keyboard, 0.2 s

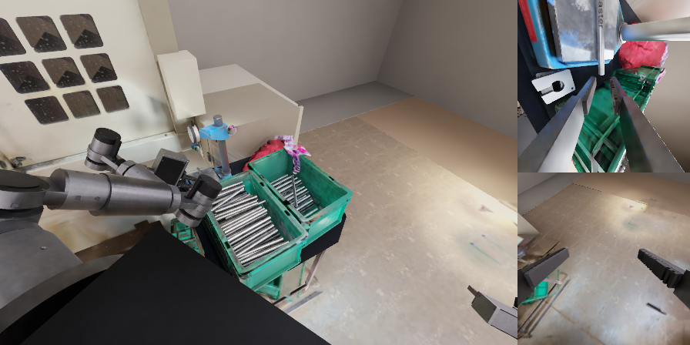R 640 674 222, 39 65 65, 84 4 -55, 92. L -199 554 551, 70 62 36, 51 -78 37, 19. Base. Head 33 42. Camera 644, 0 67 74, 100 0 0

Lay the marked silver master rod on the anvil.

L> a1 r1 s1 x1
